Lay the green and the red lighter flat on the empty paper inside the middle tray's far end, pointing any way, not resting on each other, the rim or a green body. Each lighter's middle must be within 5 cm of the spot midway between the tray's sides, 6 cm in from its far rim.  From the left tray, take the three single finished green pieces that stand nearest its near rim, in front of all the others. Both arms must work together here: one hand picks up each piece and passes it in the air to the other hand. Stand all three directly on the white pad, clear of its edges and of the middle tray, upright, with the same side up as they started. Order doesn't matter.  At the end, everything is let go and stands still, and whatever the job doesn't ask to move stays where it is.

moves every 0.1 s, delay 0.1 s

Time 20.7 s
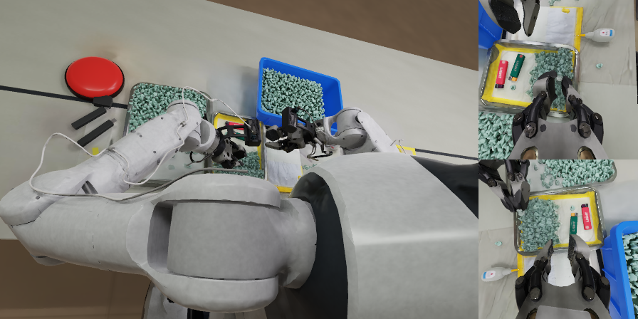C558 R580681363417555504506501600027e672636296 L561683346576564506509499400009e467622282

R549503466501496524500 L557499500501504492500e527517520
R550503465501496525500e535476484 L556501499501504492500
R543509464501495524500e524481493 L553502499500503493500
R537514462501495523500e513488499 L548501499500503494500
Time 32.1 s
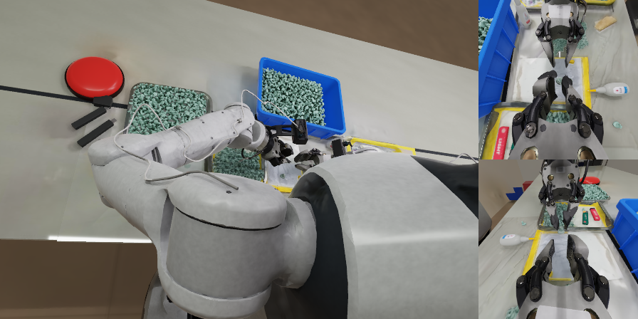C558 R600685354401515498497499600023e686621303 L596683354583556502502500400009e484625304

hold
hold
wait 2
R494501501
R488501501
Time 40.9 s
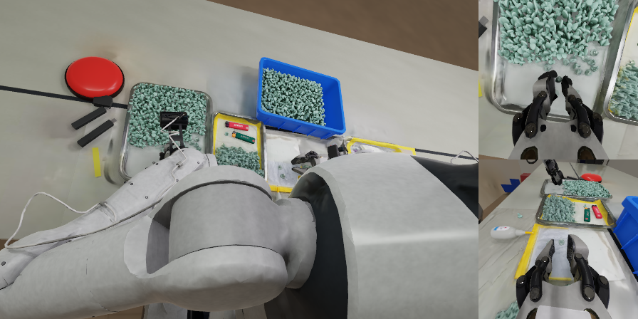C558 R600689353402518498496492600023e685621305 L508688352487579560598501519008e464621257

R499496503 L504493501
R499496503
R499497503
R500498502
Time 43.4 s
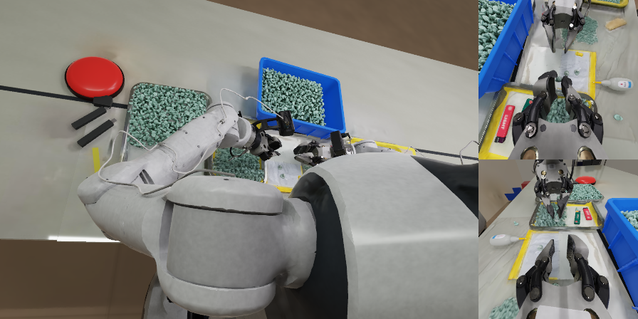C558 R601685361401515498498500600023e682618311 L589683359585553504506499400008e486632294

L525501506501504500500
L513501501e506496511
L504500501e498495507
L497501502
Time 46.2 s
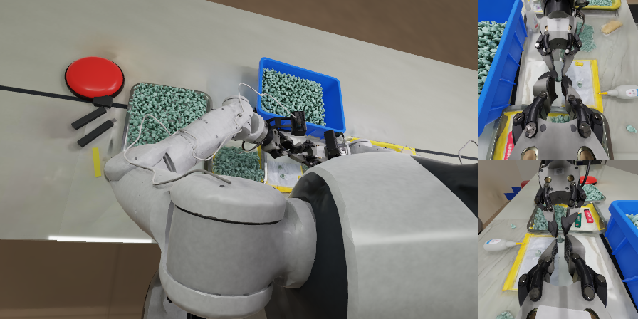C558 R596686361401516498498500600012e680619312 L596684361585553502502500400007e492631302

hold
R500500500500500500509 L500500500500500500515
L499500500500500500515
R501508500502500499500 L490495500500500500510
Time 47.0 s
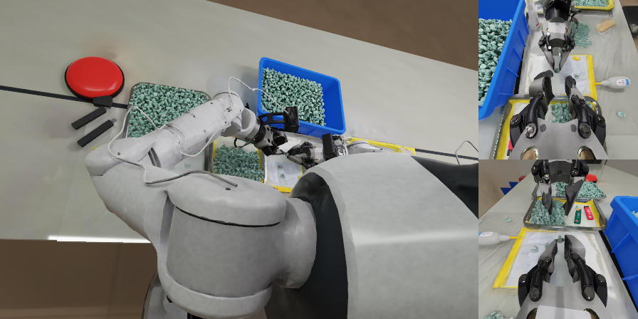C558 R597691362402518498497493600012e678621313 L584678361585553501502499400021e481625301

R501510498 L457476502
R500507498 L463479502e470476495
R500505498 L470483502e475476498
R500502498 L484491501
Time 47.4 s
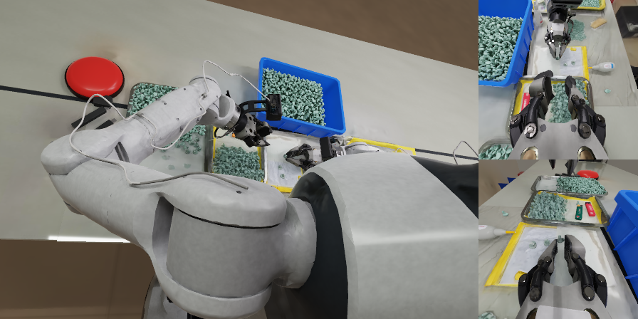C558 R597693362402519498496492600012e676622313 L569669361585553502502500400021e470618299

R501502498 L496497501
R501502498
R500502498
R500501498
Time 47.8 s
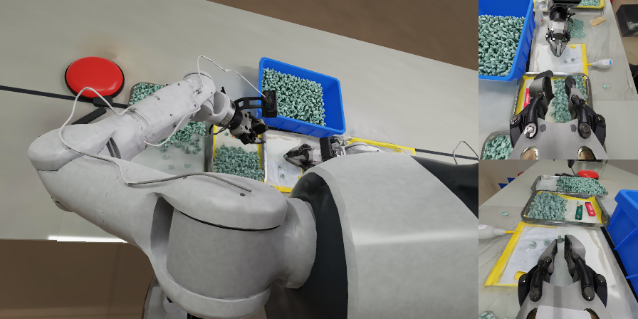C558 R597693362402519498496492600012e676622313 L568669361585553502502500400021e468615298

R500501498
R500502499
R501502499
R500501498
R500501498
R501502498
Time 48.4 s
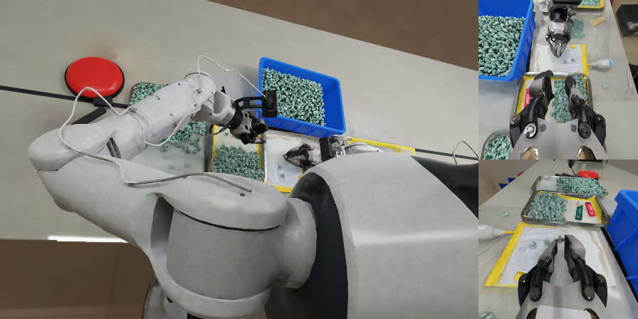C558 R596693362402518498496492600012e676622313 L568669361585553502502500400021e468615298

R501502499
R501502499
R501501498501500499514
R500501498501500500511
R501501499500500500506
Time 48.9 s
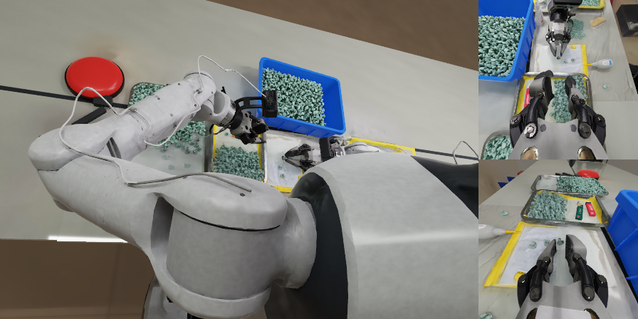C558 R597693362402519498496491600023e676622313 L568669361585553502502500400021e468615298

R501502499
hold
hold
R505491499
R510482499
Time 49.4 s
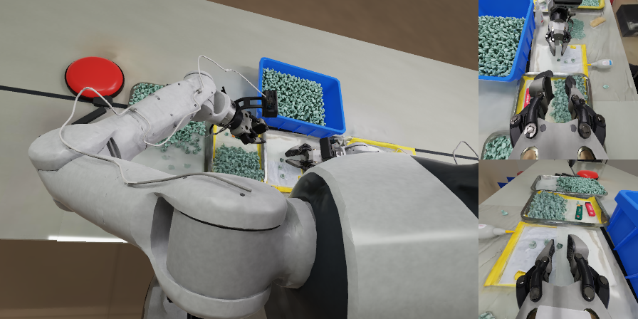C558 R597693361402519498496492600023e678620312 L568669361585553502502500400021e468615298

R520471502
R525465502
R526466503
R524469502
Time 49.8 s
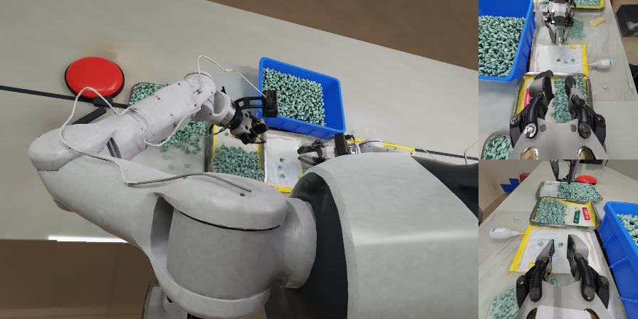C558 R606681361402519498496492600023e686614310 L568669361585553502502500400021e468615298

R514482502
R505494502
hold
hold
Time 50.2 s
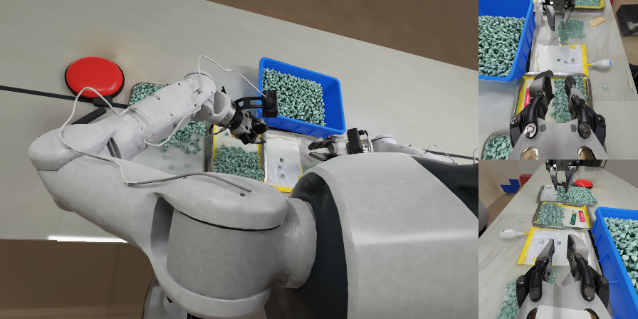C558 R609676362402519498496491600023e690610308 L568669361585553502502500400021e468615298

hold
hold
hold
hold
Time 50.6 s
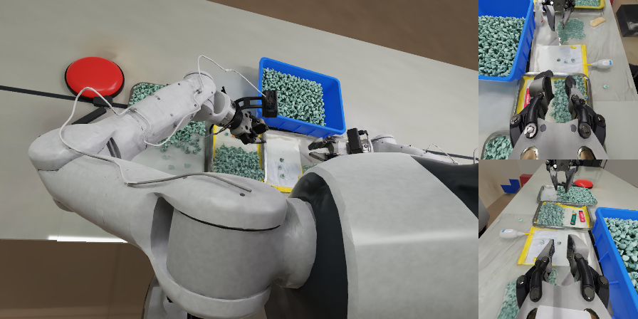C558 R609676362402519498496491600023e690610308 L568669361585553502502500400021e468615298

hold
hold
hold
hold
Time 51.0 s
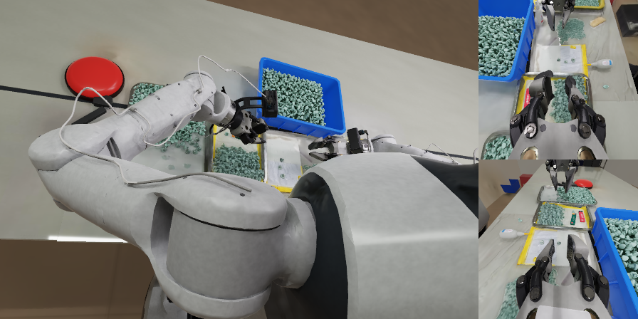C558 R609676362402519498496491600023e690610308 L568669361585553502502500400021e468615298

hold
hold
hold
hold
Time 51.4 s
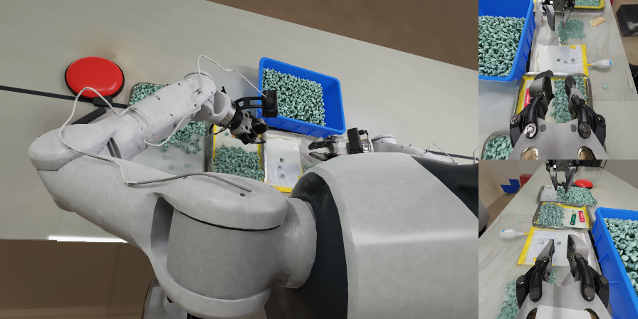C558 R609676362402519498496491600023e690610308 L568669361585553502502500400021e468615298

done
